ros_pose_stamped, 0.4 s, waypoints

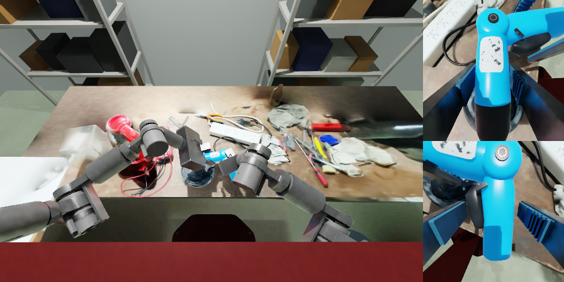R 343 -62 105, 31 15 -94, 42 -91 0, 71. L 382 12 103, 12 -55 -83, -98 -21 0, 42. Base. Head 0 57. Camera 61 0 728, 54 1 -84, 0 -100 -1
right_pose: {position: {x: 0.3425, y: -0.0617, z: 0.1053}, orientation: {x: -0.962, y: -0.214, z: -0.168, w: 0.039}}
right_gripper: {position: 0.0708}
left_pose: {position: {x: 0.3824, y: 0.0116, z: 0.1027}, orientation: {x: 0.743, y: -0.601, z: 0.229, w: 0.185}}
left_gripper: {position: 0.0418}
base: {forward: 0.0000, left: 0.0000, turn_left: 0.000}
head: {pan: 0.000, tilt: 1.000}

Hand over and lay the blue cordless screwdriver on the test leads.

right_pose: {position: {x: 0.3350, y: -0.0658, z: 0.1293}, orientation: {x: -0.962, y: -0.211, z: -0.169, w: 0.038}}
right_gripper: {position: 0.0702}
left_pose: {position: {x: 0.3825, y: 0.0117, z: 0.1028}, orientation: {x: 0.743, y: -0.601, z: 0.229, w: 0.185}}
left_gripper: {position: 0.0000}
